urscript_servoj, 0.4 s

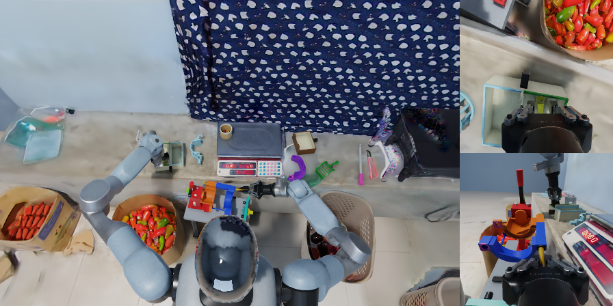R joints -24 45 -24 78 36 8 -52, 481 -37 48, 12 93 -36, 99 -11 5, 11. L joints -27 -43 73 -66 35 -40 49, 626 378 36, 23 7 -97, -32 95 -1, 27. Camera -88 -12 1334, 52 2 -85, 4 -100 0
servoj([-0.4211, 0.7899, -0.4269, 1.3596, 0.6241, 0.1338, -0.9106]) # right
rq_move(228) # right
servoj([-0.4733, -0.7514, 1.2818, -1.1433, 0.6022, -0.7042, 0.8516]) # left
rq_move(188) # left

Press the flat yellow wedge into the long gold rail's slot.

rq_move(255) # right
servoj([-0.4701, -0.7634, 1.2950, -1.1249, 0.6099, -0.7031, 0.8330]) # left
rq_move(199) # left
